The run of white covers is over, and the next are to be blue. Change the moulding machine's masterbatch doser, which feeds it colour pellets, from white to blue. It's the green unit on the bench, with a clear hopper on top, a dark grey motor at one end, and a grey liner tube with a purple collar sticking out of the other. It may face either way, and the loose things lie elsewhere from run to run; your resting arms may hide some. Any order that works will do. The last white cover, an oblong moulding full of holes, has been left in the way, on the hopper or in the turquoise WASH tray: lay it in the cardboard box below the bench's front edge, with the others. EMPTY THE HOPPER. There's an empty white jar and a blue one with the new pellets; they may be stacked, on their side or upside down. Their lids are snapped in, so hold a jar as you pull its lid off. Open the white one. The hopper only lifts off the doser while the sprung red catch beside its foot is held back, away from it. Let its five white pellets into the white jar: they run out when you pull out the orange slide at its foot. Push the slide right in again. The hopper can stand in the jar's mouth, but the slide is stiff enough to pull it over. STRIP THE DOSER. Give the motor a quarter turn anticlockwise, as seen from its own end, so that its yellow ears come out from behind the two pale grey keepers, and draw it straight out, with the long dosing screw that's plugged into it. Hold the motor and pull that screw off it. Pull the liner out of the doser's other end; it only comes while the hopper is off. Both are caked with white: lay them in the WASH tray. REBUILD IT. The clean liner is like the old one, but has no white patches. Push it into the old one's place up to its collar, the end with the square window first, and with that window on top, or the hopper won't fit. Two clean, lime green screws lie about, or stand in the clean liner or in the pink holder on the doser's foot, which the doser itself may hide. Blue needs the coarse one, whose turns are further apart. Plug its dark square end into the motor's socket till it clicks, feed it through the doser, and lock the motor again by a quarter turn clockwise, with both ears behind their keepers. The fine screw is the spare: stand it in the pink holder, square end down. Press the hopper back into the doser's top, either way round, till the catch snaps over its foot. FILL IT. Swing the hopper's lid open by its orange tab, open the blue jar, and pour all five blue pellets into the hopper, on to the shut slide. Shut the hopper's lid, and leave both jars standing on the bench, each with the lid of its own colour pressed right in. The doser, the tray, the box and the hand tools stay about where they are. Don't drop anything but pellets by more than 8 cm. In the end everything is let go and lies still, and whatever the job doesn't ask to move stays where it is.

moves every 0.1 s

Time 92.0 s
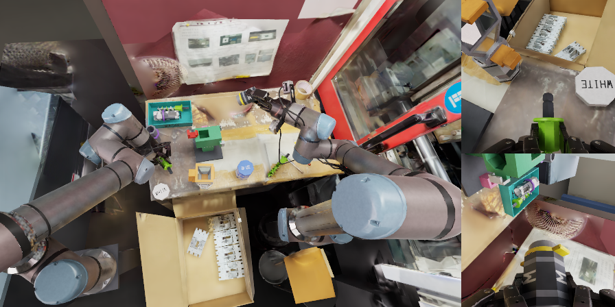C570 R534679376428535560453412495051 L453727319538589475418520446025

L532403530500488499490
L540404537499484499490
L550412546498477498490
L558420554497472496490
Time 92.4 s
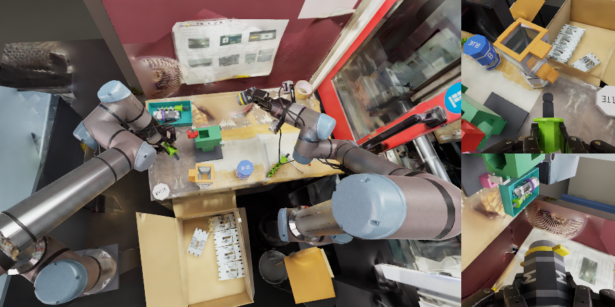C570 R534679376428535560453412495051 L463705327541589480426520436025

L566435562494463494490
L573449568492457491490
L578467572487450487490
L582481575483445483490
